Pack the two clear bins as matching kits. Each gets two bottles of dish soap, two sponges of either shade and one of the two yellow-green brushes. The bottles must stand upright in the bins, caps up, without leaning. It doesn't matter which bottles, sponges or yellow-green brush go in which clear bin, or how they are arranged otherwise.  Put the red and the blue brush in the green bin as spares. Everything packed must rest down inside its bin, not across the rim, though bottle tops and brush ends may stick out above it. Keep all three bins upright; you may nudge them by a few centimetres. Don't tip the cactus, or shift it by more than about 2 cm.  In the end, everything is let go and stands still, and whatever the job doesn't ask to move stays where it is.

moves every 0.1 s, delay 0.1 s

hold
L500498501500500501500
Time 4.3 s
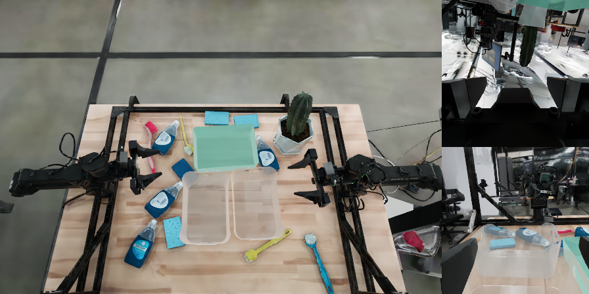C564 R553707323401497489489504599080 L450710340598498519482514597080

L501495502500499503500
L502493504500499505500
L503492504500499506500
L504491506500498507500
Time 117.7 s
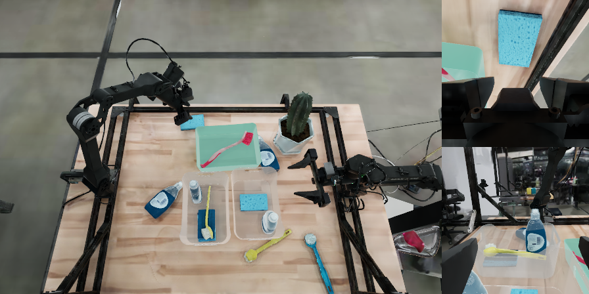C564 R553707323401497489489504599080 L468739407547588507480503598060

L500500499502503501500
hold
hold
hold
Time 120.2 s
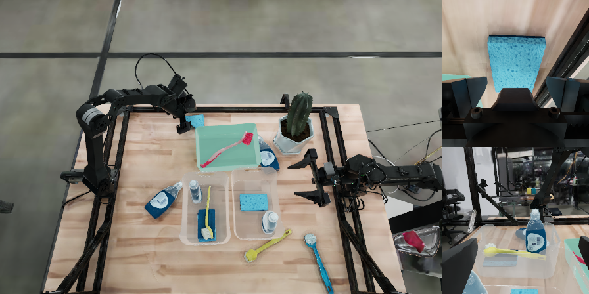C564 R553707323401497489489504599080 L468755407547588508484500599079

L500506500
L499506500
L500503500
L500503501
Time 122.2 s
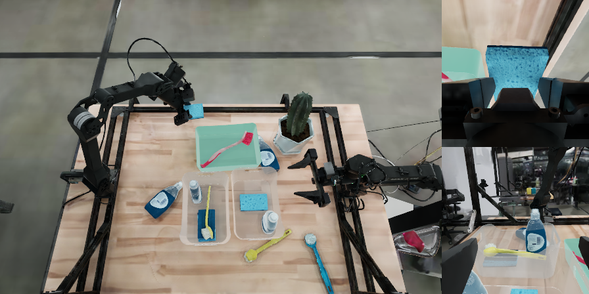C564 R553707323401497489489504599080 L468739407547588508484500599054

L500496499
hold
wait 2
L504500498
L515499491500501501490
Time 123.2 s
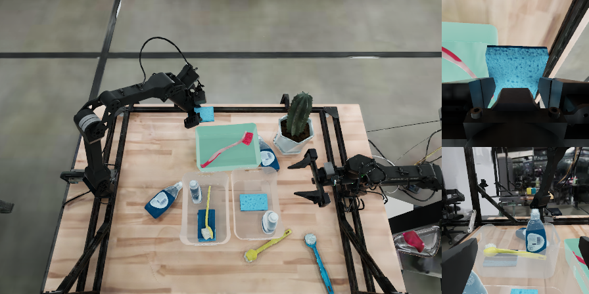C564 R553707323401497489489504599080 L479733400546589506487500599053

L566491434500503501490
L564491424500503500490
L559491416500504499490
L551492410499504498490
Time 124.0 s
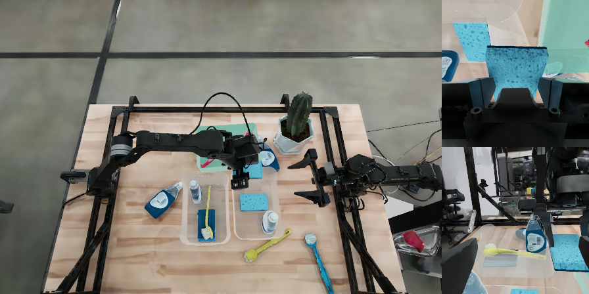C564 R553707323401497489489504599080 L523727337546589502497500600053

L507498467499501499490
L502499487
L501499498
hold
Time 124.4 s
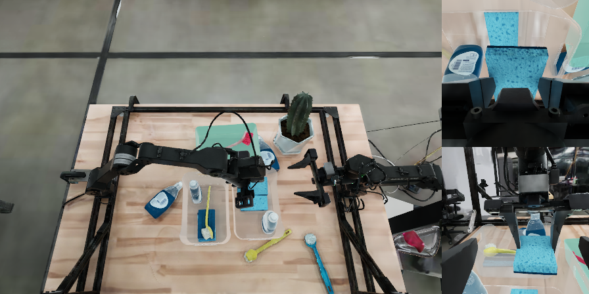C564 R553707323401497489489504599080 L526727325547588501498500600053

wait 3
L503508498
L509528493
L513551487
L513564484
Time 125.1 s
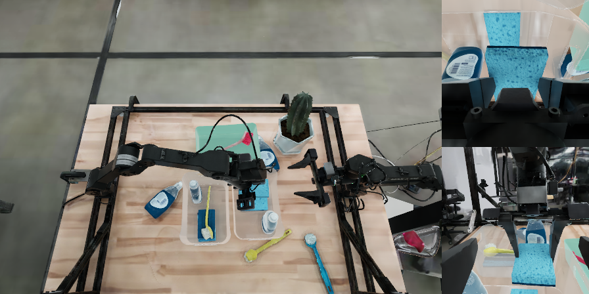C564 R553707323401497489489504599080 L528734323547588500498500600053

L509560485
L504541490
L501517495
L501503499
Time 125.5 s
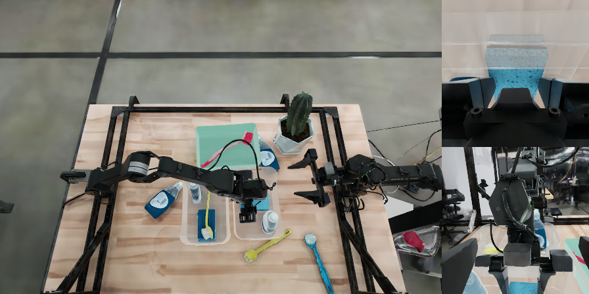C564 R553707323401497489489504599080 L530754318547588500499500600053

hold
hold
hold
L500499501500500500520
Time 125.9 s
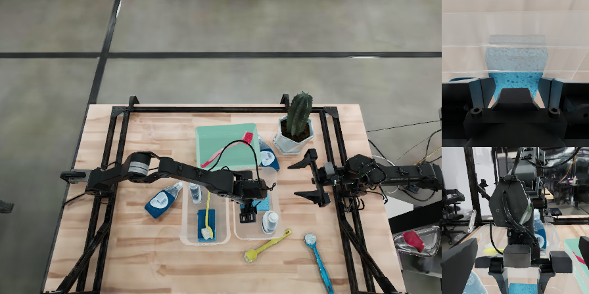C564 R553707323401497489489504599080 L531754318547588501498500600053

L500501500500500500520
L500500500500500500517
hold
hold
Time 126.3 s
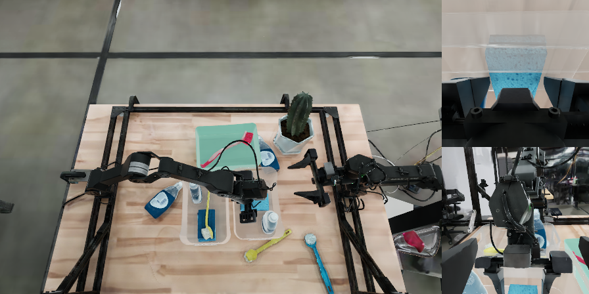C564 R553707323401497489489504599080 L531754318547588501498500600071

hold
L498491500
L493475500
L491469500
L495481500
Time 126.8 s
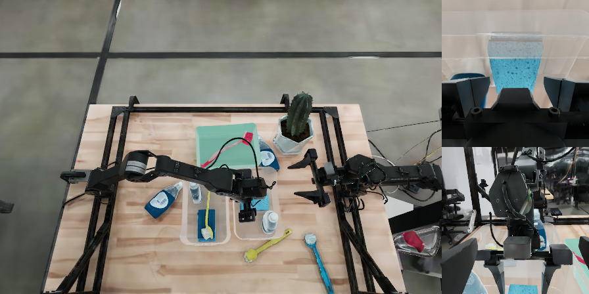C564 R553707323401497489489504599080 L529749318547588501498500600071

L499496500
hold
hold
hold
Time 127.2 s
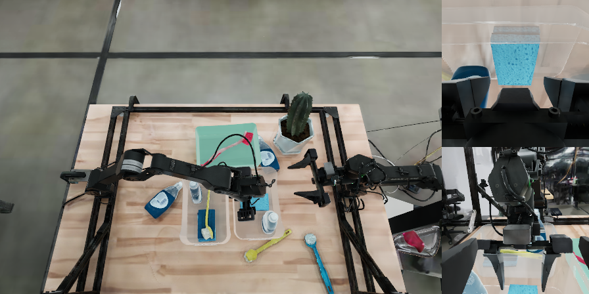C564 R553707323401497489489504599080 L528745318547588501498500600071

L497496500500499500500
L488484499499497501500
L474471499497494502500
L461459500496491502500
L450453502495488502500
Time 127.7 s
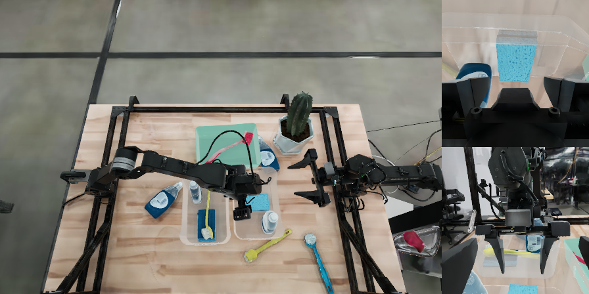C564 R553707323401497489489504599080 L522737318546589501493502600071

L440452502495487503500
L435455503495487503500
L433462505495487503500
L435468506496487503500
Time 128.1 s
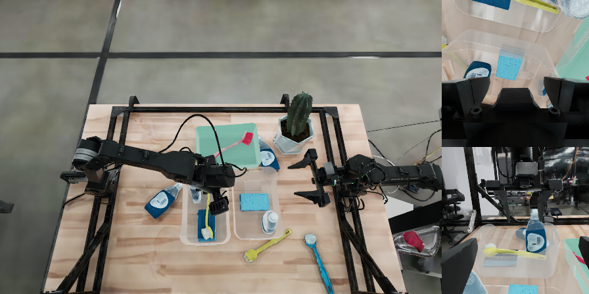C564 R553707323401497489489504599080 L498718319543590503475508596071

L442477506497489502500
L455485505498491502500
L473492504498495501500
L489497501
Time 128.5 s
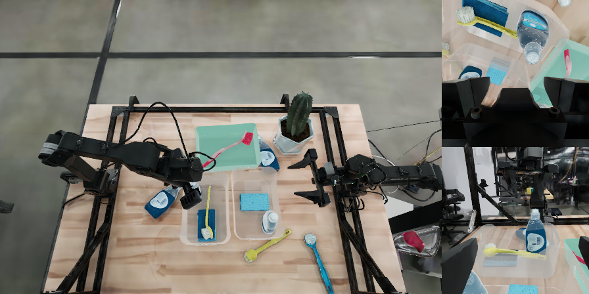C564 R553707323401497489489504599080 L478709321540592506461511591071

L497500500
hold
hold
hold
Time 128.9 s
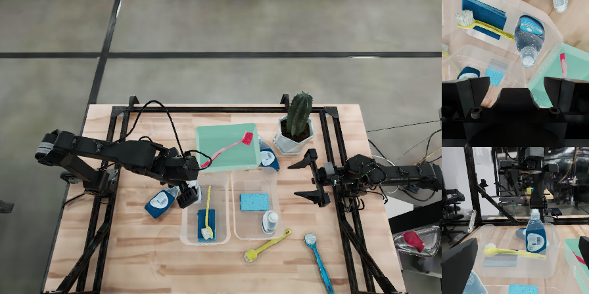C564 R553707323401497489489504599080 L476708321539592506460511591071

L499502500500499500500
L494510501499496500500
L488520501498494501500
L481531500497491502500
L475538502497488502500
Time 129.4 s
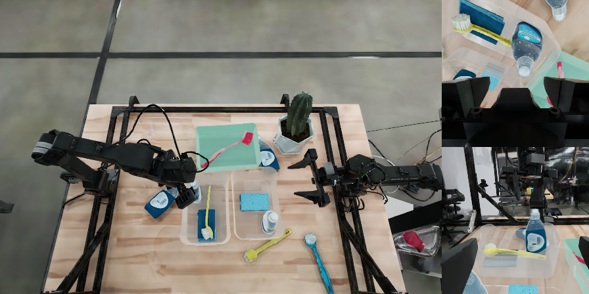C564 R553707323401497489489504599080 L474712321539592506456512589071

L471543503497487502500
L468545504497486501500
L466544505497486501500
L466542506497487501500
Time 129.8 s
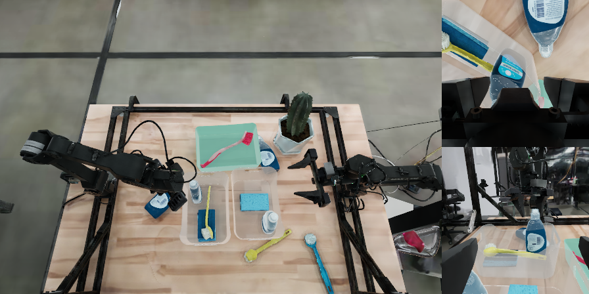C564 R553707323401497489489504599080 L460731322535593510439514578071

L470536505497489501500
L477528504498492500500
L486517503499495500500
L494507502
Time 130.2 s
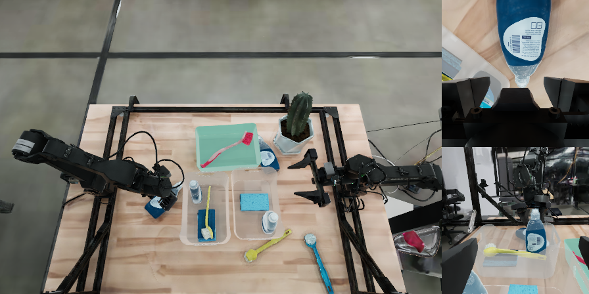C564 R553707323401497489489504599080 L449744324532594512429516568071

L498501500
hold
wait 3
L501506501500500500508
L503512501500500500508
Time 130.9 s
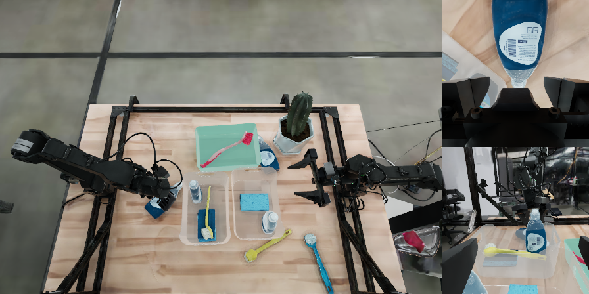C564 R553707323401497489489504599080 L448745325532594512428516568073

L504515501500500500505
L504515501
L503510500
L502511500
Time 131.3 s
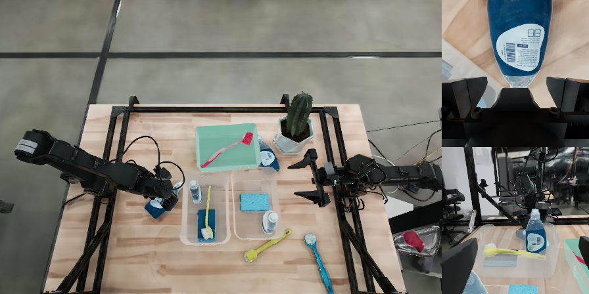C564 R553707323401497489489504599080 L450750325532594512428516567079

L502513501
L502513501
L502511501
L501510501
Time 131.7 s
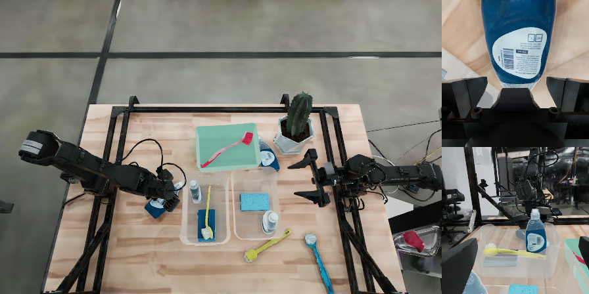C564 R553707323401497489489504599080 L450755325532594512428516567079

L501506500500500500460
L500503500500500500460
L500501499500500500460
L500501499500501500460
